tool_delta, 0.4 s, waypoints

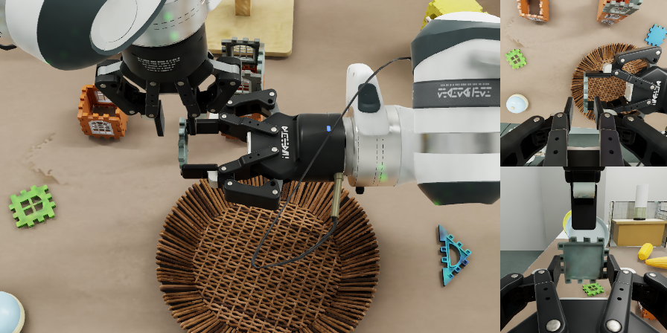R -64 680 420, -100 0 -1, -1 0 100, 54. L -76 627 420, 0 100 0, 100 0 1, 29. Camera 867, 0 86 51, 100 0 0

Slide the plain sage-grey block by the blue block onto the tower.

R500500500500500500460 L500503526500500500501
